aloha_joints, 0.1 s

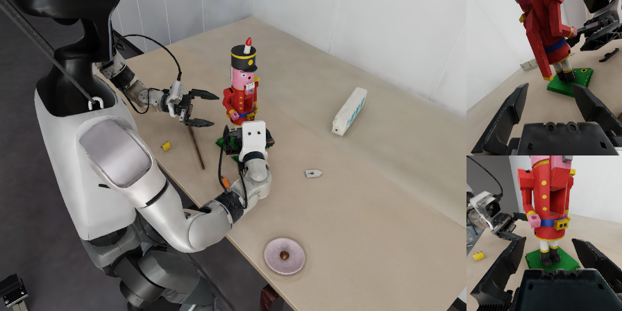R joints -26 -22 17 18 30 -10 48, 326 -6 87, 41 91 1, 91 -41 -1, 78. L joints -58 70 -109 7 -30 -52 32, 309 112 75, 72 -69 -6, -63 -62 -47, 69. Camera -66 -547 624, 40 61 -69, 83 -56 0
[-1.020, 1.226, -1.902, 0.121, -0.528, -0.904, 0.560, 0.86, -0.454, -0.383, 0.289, 0.311, 0.519, -0.174, 0.829, 0.97]

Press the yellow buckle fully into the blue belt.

[-1.019, 1.227, -1.902, 0.121, -0.528, -0.904, 0.560, 0.87, -0.495, -0.373, 0.296, 0.349, 0.511, -0.174, 0.841, 0.98]
